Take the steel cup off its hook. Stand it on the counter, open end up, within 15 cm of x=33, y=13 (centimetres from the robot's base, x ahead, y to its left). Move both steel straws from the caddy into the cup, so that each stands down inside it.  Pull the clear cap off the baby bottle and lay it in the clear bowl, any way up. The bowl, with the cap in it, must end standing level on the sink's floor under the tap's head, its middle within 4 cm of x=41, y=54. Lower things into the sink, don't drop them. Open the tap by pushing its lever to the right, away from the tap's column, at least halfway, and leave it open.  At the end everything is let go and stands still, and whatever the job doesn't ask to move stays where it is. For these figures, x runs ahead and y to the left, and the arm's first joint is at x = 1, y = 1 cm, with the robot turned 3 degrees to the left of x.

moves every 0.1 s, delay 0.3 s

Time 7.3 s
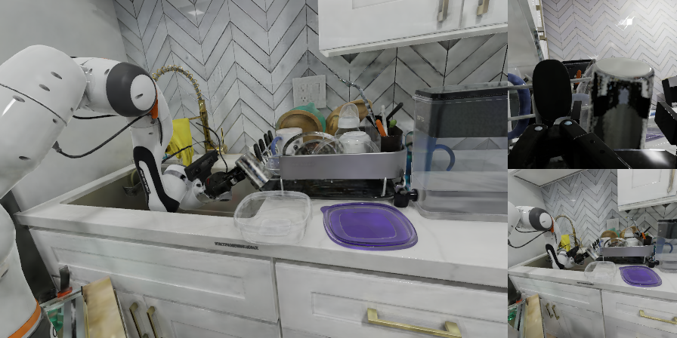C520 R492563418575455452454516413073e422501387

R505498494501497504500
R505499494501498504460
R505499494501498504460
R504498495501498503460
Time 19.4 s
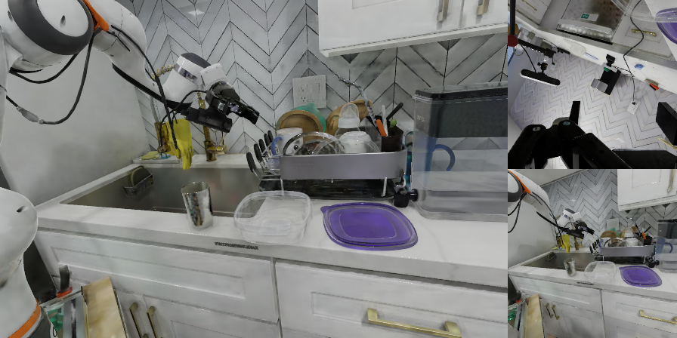C520 R495524405535529411575547546073e409477371

R540481519498482519500
R538486517498480517495
R536488514498479516495
R533492511499477515494
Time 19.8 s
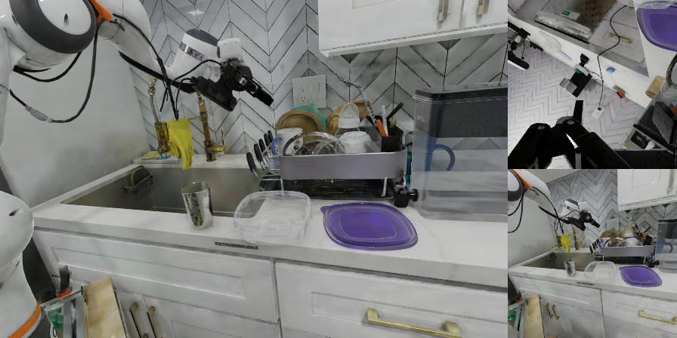C520 R506516409541538417560558556070e411477370

R531495508499476514500
R529501504499474512495
R526506500498473511500
R524510498498472510495
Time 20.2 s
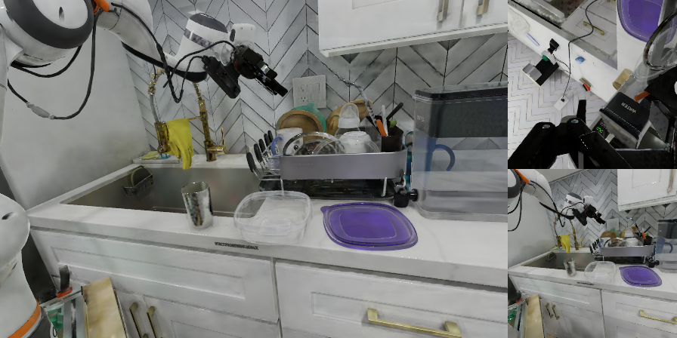C520 R518511412550547427539563567064e413475366

R522512496498471509500
R521514495498471509500
R521514494498471509500
R521515493498471509495
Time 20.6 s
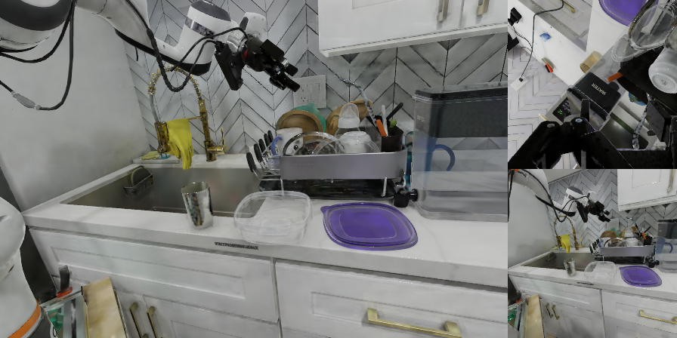C520 R529510414564554445513562577057e412469356

R521515493498471509495
R522516493498472509494
R521517494498472509500
R521519496498472510495
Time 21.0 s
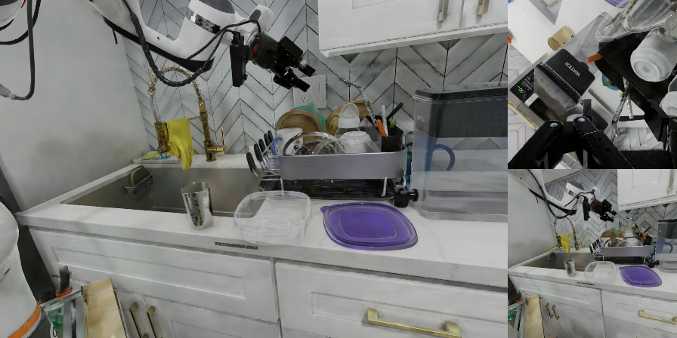C520 R538512414573560466488560579052e410464346

R521519497499472510500
R522519497499472510500
R523518497499472509500
R524518497499472508495
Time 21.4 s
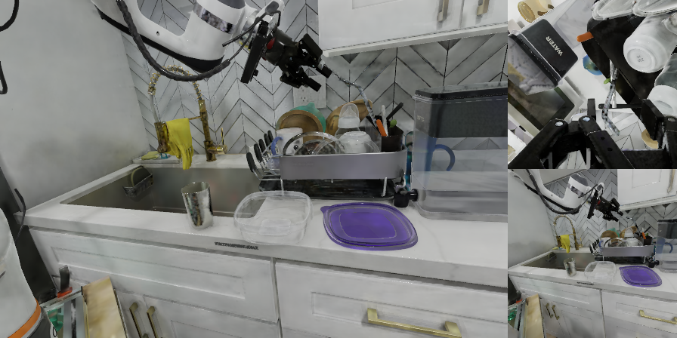C520 R545513413575564485466558574047e410462340

R525518498499472508495
R525518500499474507494
R525518501498476506500
R523518504498480504500
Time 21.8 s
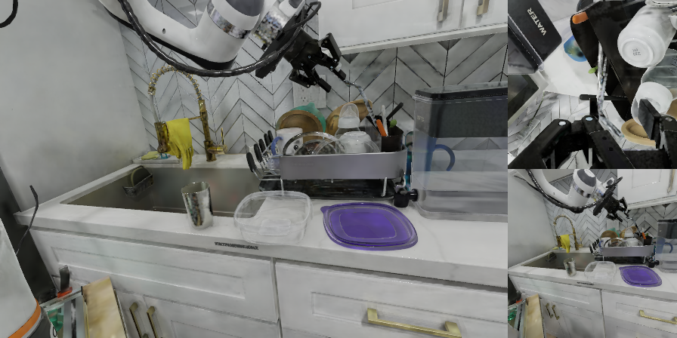C520 R552515411571570507443552564043e411462337

R518517506497486503500
R517515508497488502500
R517514509497488502500
R518514508498488502500
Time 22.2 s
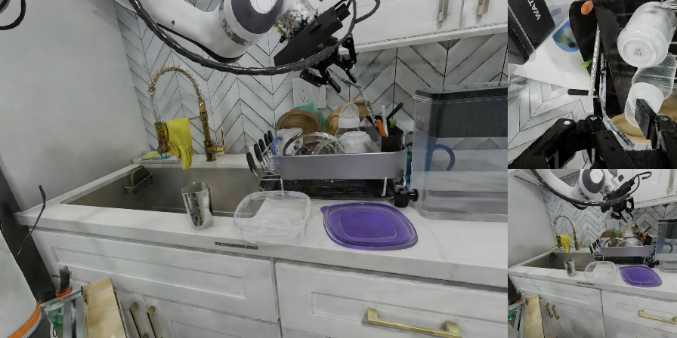C520 R557516409563574524427546550039e414463337

R519514507498488502500
R519515506498489503500
R517515507497490503500
R513515507497492503500
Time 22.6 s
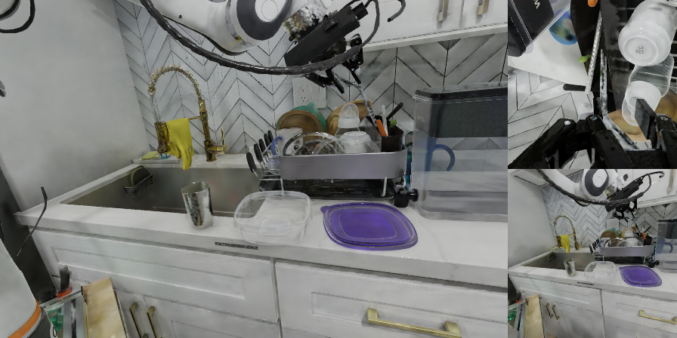C520 R559517410560574531422545544039e416463338

R509514508496494503500
R507514508497495503500
R505514507497496503500
R505514506497496502500
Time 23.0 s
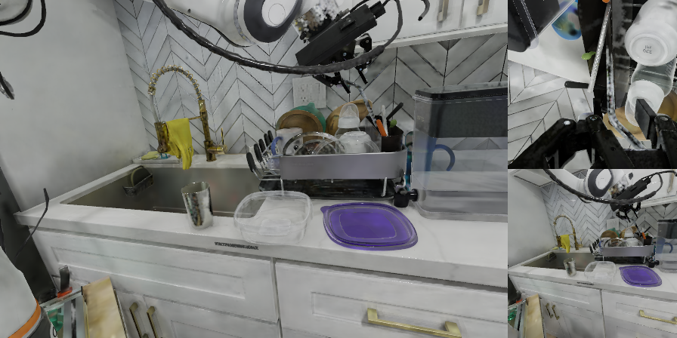C520 R562517409558574534420544539039e418464339

R506513505497497502500
R505509503
R503504502
hold
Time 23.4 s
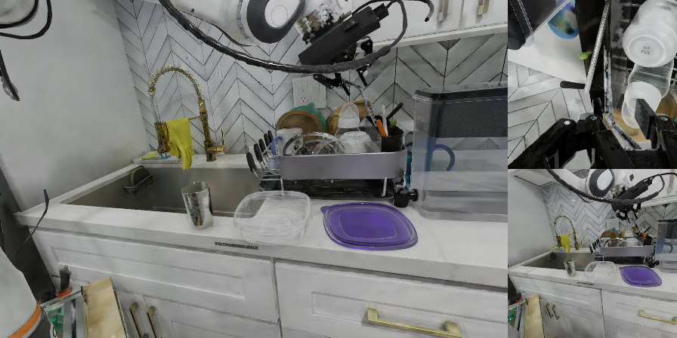C520 R562519410556576535418544537039e419465340

R500498499
R498498498
R498499497
R498500498
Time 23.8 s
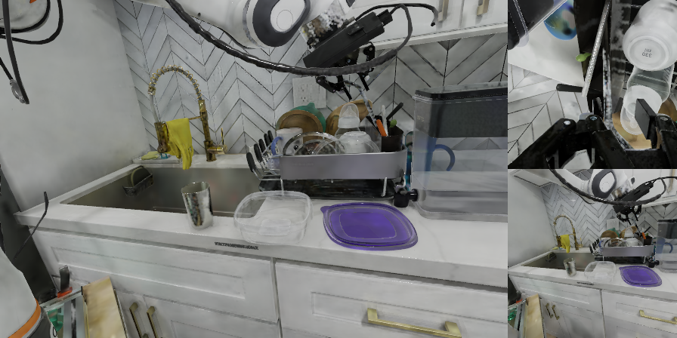C520 R564521412554577534417543535039e421466341

R498500498
R497500499
R497500499
R497500499
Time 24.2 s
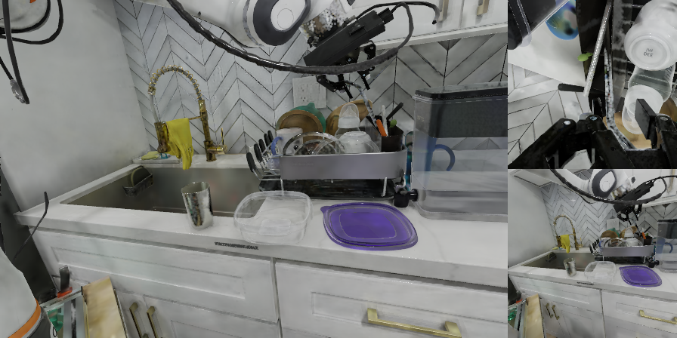C520 R564520411554577534417543535039e421466341

R497500499
R497500500
R497500500
R497500500
R497500500
R497500500
R498500500
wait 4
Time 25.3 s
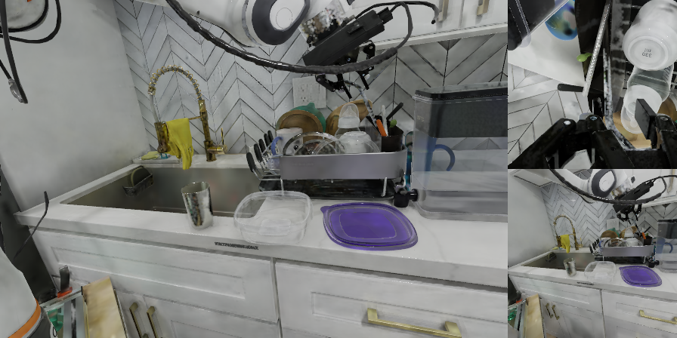C520 R564520411554577534417543535039e421466341

R507507502501503500500
R514513505503505501500
R514513505503505501500
R518516508503504501500
R522516510502504500500
R524514511502503499500
R524509510502503498500
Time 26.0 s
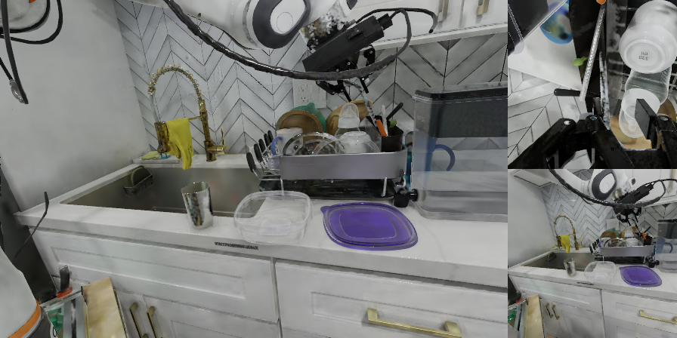C520 R564524411553578534416541537039e422467342

R524508509502503497500
R523506508501503497500
R522506508501502497500
R522506508501502497500
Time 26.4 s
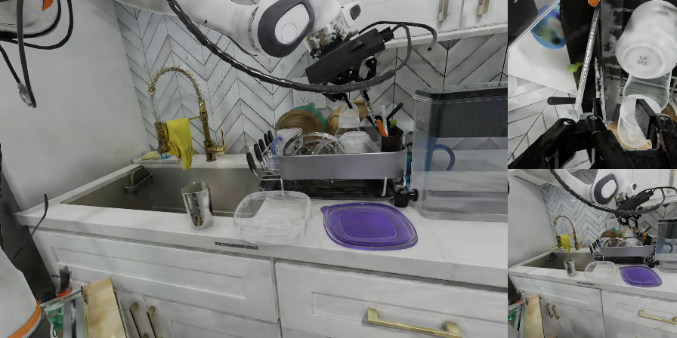C520 R565527413552578534416539538039e424468343

R523506508502502497500
R523507508502502497500
R522505507502502497500
R520503506501502497500
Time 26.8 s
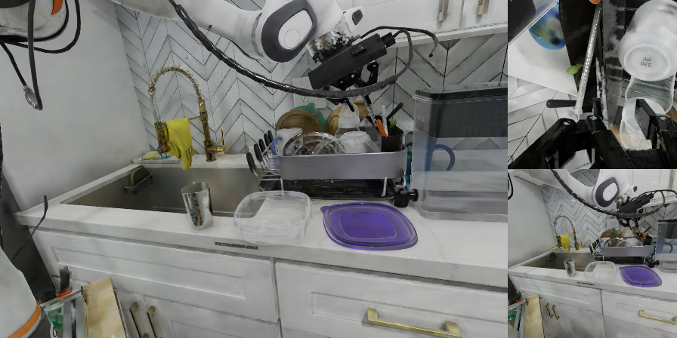C520 R567530414552578534416539538039e426469345

R518501506501501497500
R517500505501501497500
R516499505501501497500
R516499504501501498461
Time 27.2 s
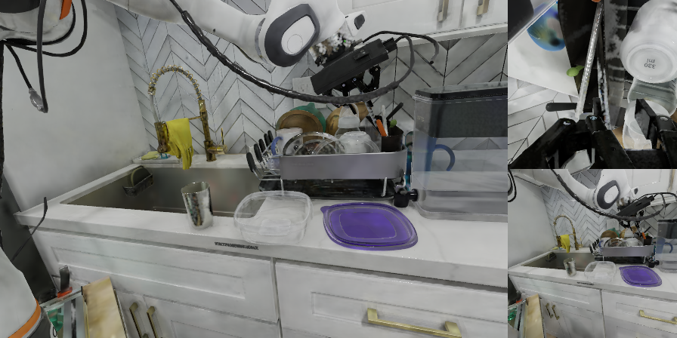C520 R568531414553578534417539539039e427470346

R514501504501501498461
R510501503501501499465
R506501503501501499474
R501500502501501500484
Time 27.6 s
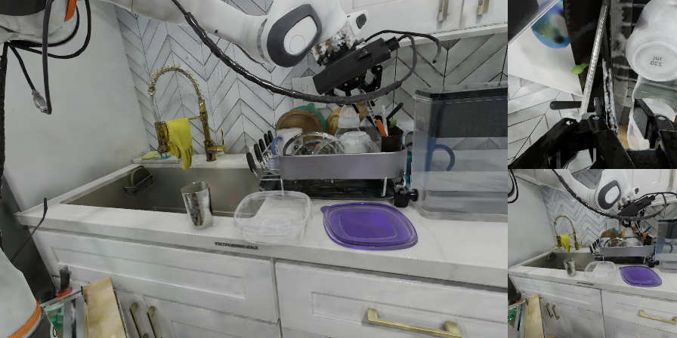C520 R570531415554577534417540539031e428471347

R499499501500501500491
R498499499500501500491
R498499499500500500491
R498499499
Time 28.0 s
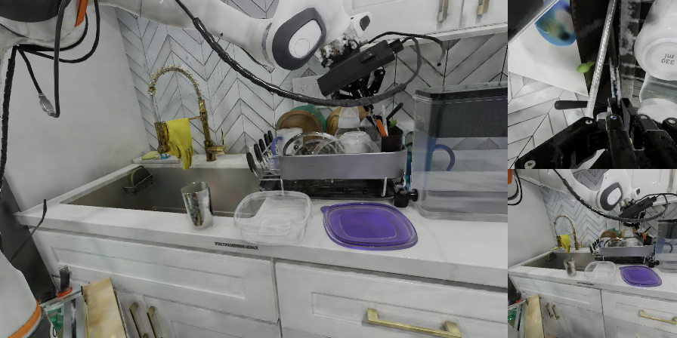C520 R573531416555576534418541540009e430473348

R498499499
R498499499
R498499499
R498499499
R498499499
R498499499
R498499499
R498499499
R498499499
R498499499
R498500499
R498501499
R498502499
R498502499
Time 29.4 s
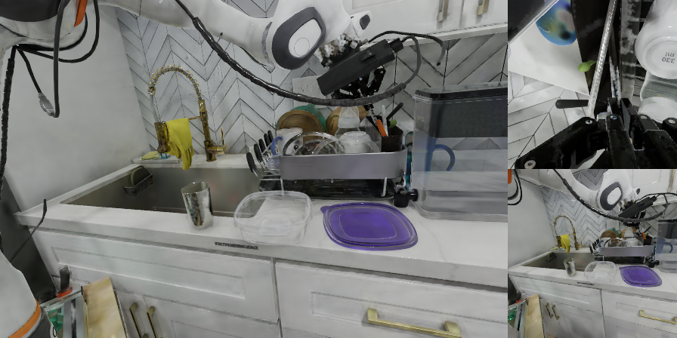C520 R573531416555576534418541540009e430472347

R498502499
R498501499
R499501499
hold
hold
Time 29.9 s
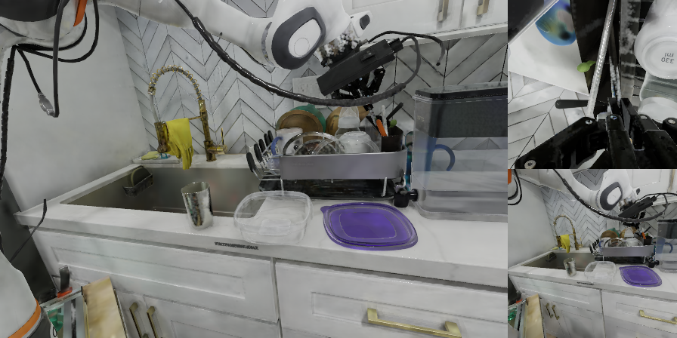C520 R572531416555576534418541540009e430472347

hold
R492485500504503499491
R485469500509506497491
R477454499513509496491
R471447497514510496491
R466445494514510497491
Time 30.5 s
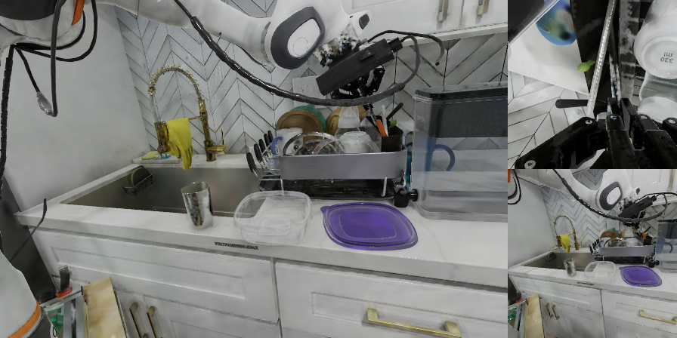C520 R572529415556575535419541541009e428471346

R465446492514509497491
R461451487511506498491
R457457483509502499491
R454469480504497500491
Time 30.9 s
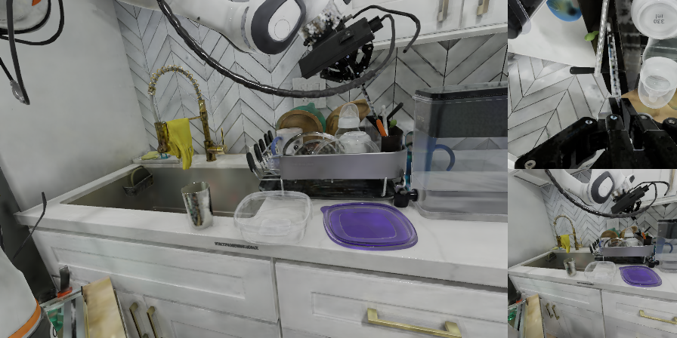C520 R566514416563567539425540553009e420466341

R452480478500494501491
R451489478497491502491
R449498480495489503491
R448503482494488504491
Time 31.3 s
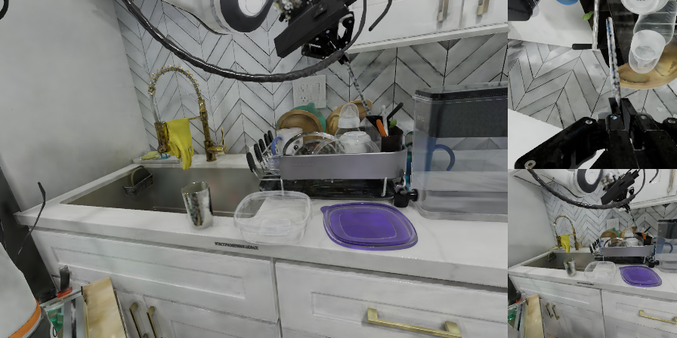C520 R554500412565562544426537557009e409461332

R448505484494488505491
R447508486494488505491
R448509487494488505491
R448510488494488505491
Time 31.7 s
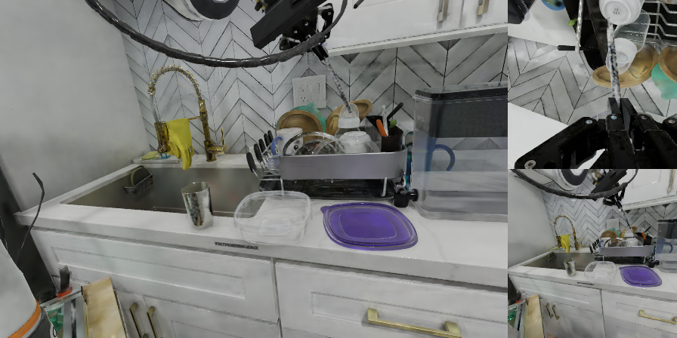C520 R538498407559566547420538546009e398458321

R462507490496492504491
R463506490496492504491
R461507490496491505491
R456508490495489505491
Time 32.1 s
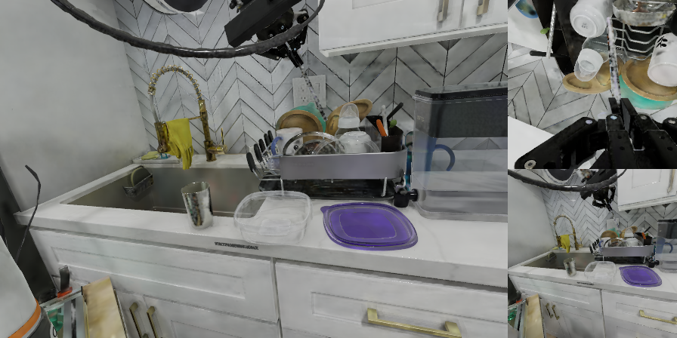C520 R525500405552570549415538537009e390458314

R466505492497492504491e483504484
R465504491496491504491e482505483
R462506491496490504491
R459507490495489504491
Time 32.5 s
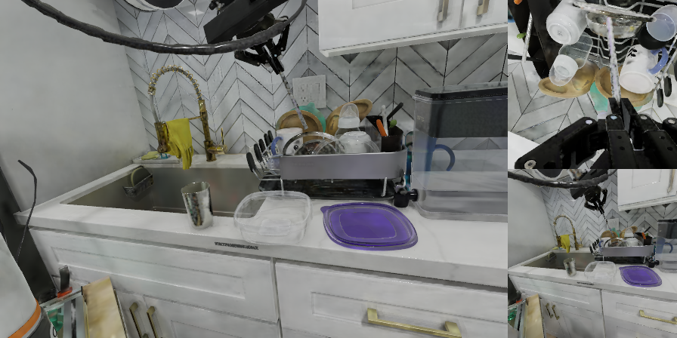C520 R514503403546574550411536528009e385460307

R455507489495487504491
R453507489495486504491
R455505489496486504491
R454506490496485504491
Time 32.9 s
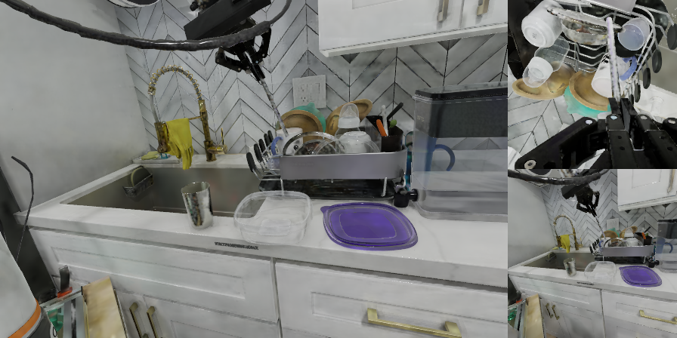C520 R503506401538578550408534518009e379461302

R453506490495483504491
R458506491496484503491
R458506491496483503491
R457507490495482503491
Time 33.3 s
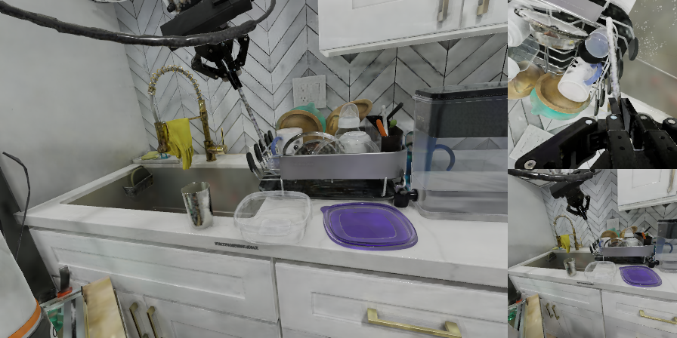C520 R487509397528582550405532501009e373465295

R463506491496484503491
R462505490496483503491
R460506489496481503491
R464505490496483503491
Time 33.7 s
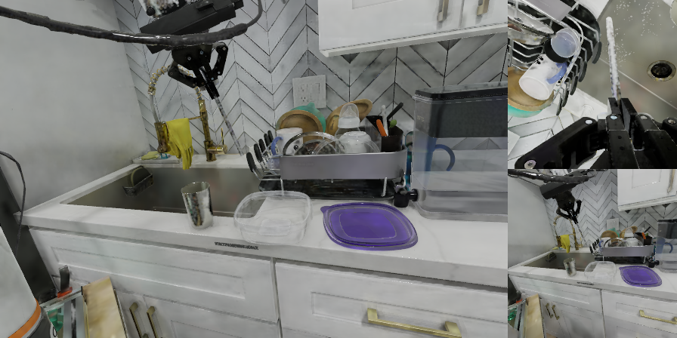C520 R474513395518586548406529483009e369468289

R463505490496482503491
R464504491497482503491
R465504491497483503491
R476500494498488502491
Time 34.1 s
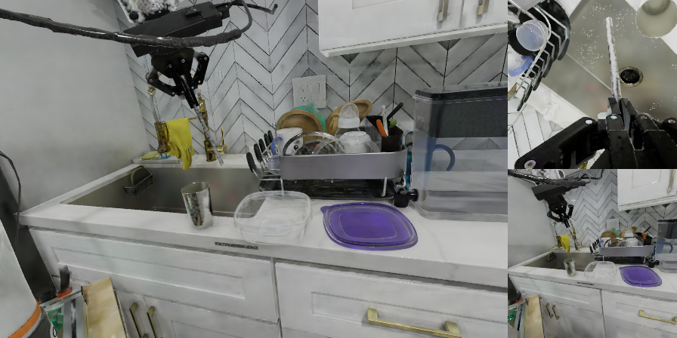C520 R463517393509589545409526467009e368472283

R480499494499490502491
R483498495499490502491
R484498495499491502491
R486498496499492502491
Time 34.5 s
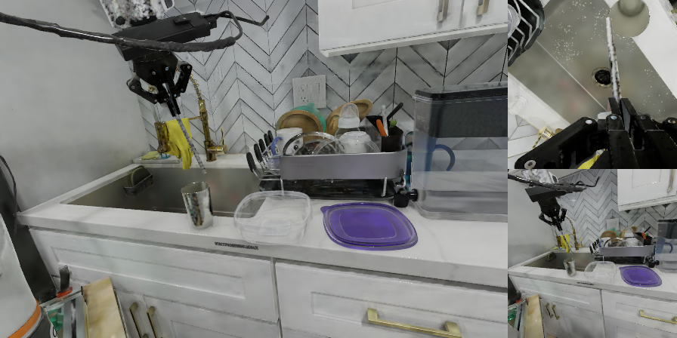C520 R454519391502590543414523454009e367474279

R488497497499493502491
R489496497499493502491
R490496498499494502491
R491495498500494502491
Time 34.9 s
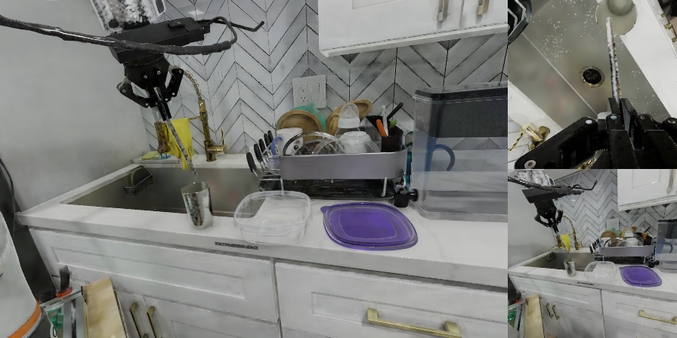C520 R449521389499591541417522448009e367476277

R491495498500494502491
R494494499500495502491
R496493499500497502491
R499493500
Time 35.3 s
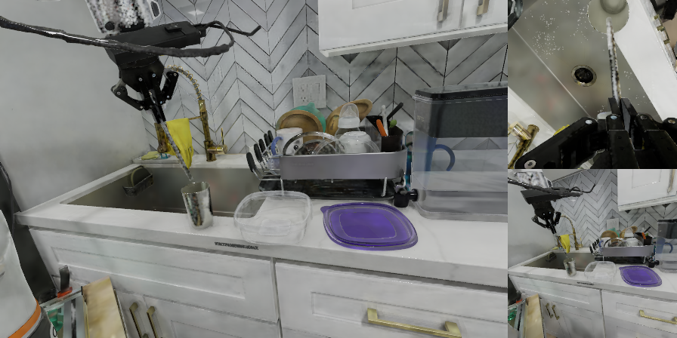C520 R446522389496592539420521444009e367477276

R500493500
R500493500
R500492500
R501492500
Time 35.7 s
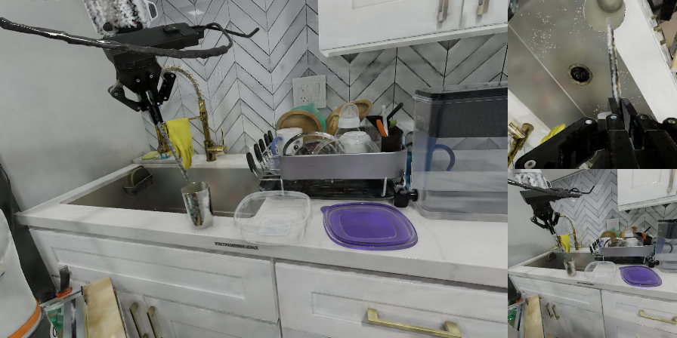C520 R445522388495592539421520442009e367477275

R502492500
R502494501
R502497501
R501499501
R501501501
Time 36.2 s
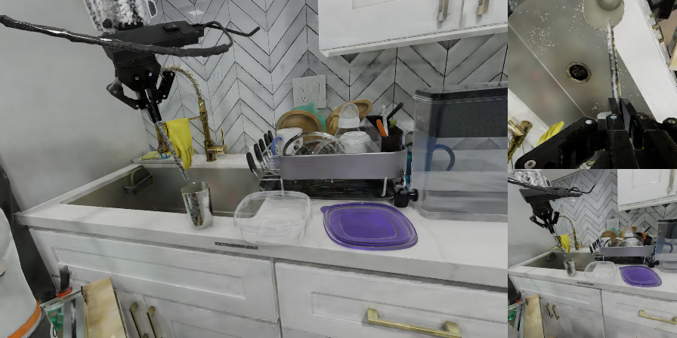C520 R445520388494592539421520441009e368477275

R502501501
R502501501
R501501501
hold
hold
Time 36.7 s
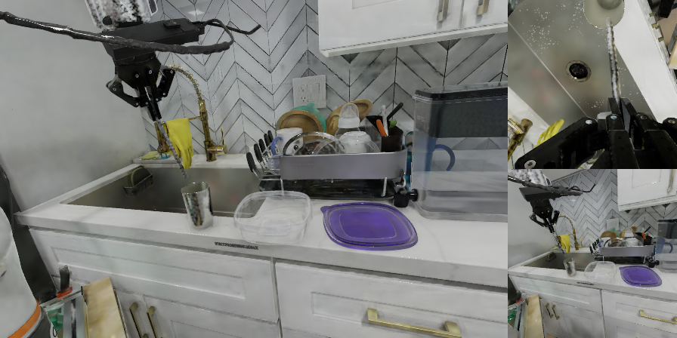C520 R445520388493592539422520441009e368477275

hold
hold
hold
R501509501
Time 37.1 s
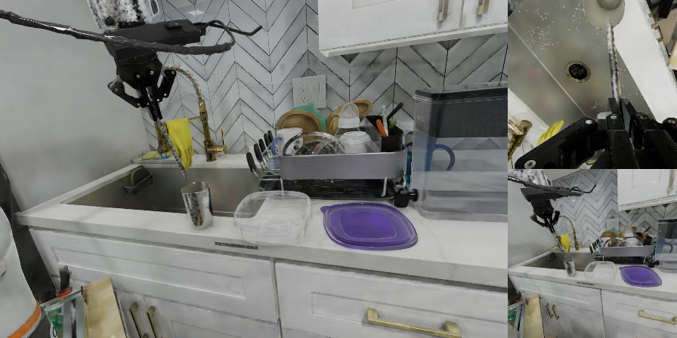C520 R445520388493592539422519441009e369476275

R503518501499499499491
R504528502
R507536502500499498491
R510541502
R511544500
R508533499
R508531499
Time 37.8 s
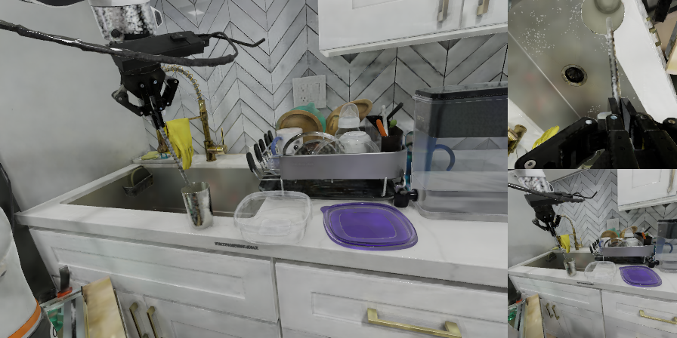C520 R446526389492593537423518439009e369476276

R508527499
R508527499
R507522498
R507520498
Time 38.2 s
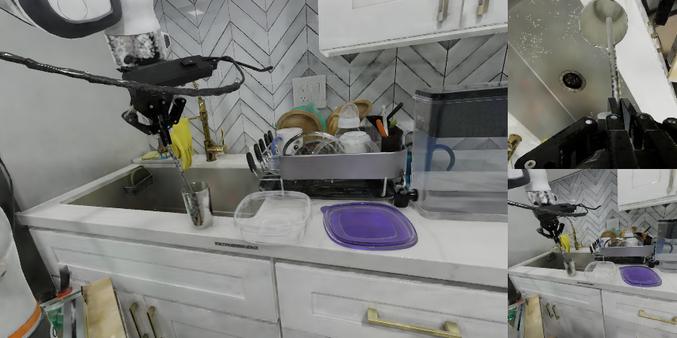C520 R447535389492593537423518439009e370475276

R507518498
R507517499
R506517499
R506517499
